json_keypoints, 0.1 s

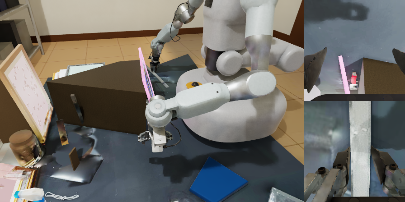R 177 -764 17, 5 -25 -97, -98 -20 0, 30. L 392 257 126, -5 -42 -90, 99 -12 0, 92. Camera 548 946 818, -17 -82 -54, -98 20 0
{"right": {"points": [170.6, -734.2, 133.0, 201.1, -759.6, 17.1, 152.6, -769.4, 17.0]}, "left": {"points": [398.5, 308.1, 234.9, 448.1, 250.6, 126.3, 336.7, 263.7, 126.4]}}

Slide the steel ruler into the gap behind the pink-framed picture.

{"right": {"points": [173.7, -731.3, 133.1, 187.5, -761.7, 17.4, 167.7, -764.2, 17.4]}, "left": {"points": [398.5, 307.7, 235.0, 448.2, 250.5, 126.3, 336.8, 263.5, 126.4]}}
